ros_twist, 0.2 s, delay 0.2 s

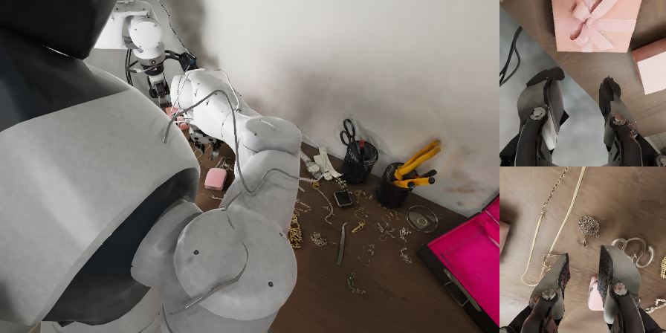R 378 155 35, 11 5 -99, 50 -87 1, 28. L 413 364 93, 0 0 -100, -51 -86 0, 33. Camera -79 -331 846, 48 35 -80, 60 -80 0

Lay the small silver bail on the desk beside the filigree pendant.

right_twist: {linear: {x: 0.017, y: 0.000, z: 0.086}, angular: {x: 0.40, y: -0.80, z: -0.14}}
right_gripper: {position: 0.028}
left_twist: {linear: {x: 0.000, y: 0.000, z: 0.000}, angular: {x: 0.00, y: 0.00, z: 0.00}}
left_gripper: {position: 0.034}
